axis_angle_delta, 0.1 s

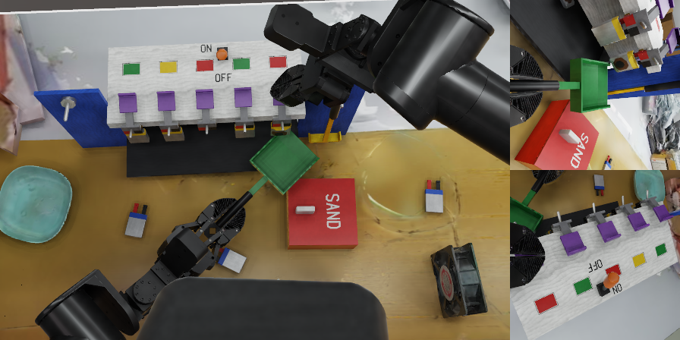R 460 -54 264, 17 47 -87, 94 -34 0, 0. L 306 31 104, 64 -60 -47, -73 -67 -13, 14. Camera 96 1 1104, 27 -1 -96, -4 -100 0

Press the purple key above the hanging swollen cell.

right position: 0.0 0.0 0.0; rotation: 0.67 -0.58 -0.47 0.1
left position: 0.7 0.1 0.0; rotation: 0.48 0.59 0.65 0.1; gripper: 0.0
